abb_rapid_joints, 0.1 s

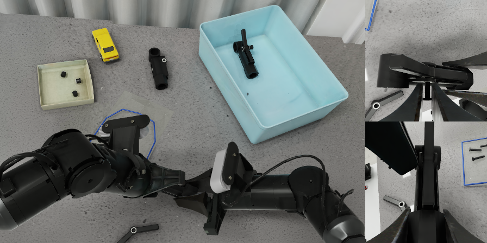R joints 7 74 -36 72 60 -95, 208 -82 99, 14 84 -52, 92 -31 -25, 30. L joints -53 85 -76 -9 55 -44, 211 -19 139, 18 -46 -87, -11 -89 45, 7. Camera 0 -3 714, 50 -10 -86, -2 -99 11
T_ROB_R: MoveAbsJ [7.3,73.5,-35.8,72.0,60.2,-94.9], vmax, fine, tool0;
T_ROB_R: g_MoveTo 30.0;
T_ROB_L: MoveAbsJ [-53.3,84.6,-76.3,-9.3,55.4,-44.0], vmax, fine, tool0;
T_ROB_L: g_MoveTo 6.7;

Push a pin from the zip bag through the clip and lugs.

T_ROB_R: MoveAbsJ [7.2,73.0,-35.8,71.8,60.4,-95.2], vmax, fine, tool0;
T_ROB_R: g_MoveTo 0.0;
T_ROB_L: MoveAbsJ [-53.5,83.9,-75.8,-9.1,55.1,-44.0], vmax, fine, tool0;
T_ROB_L: g_MoveTo 0.0;
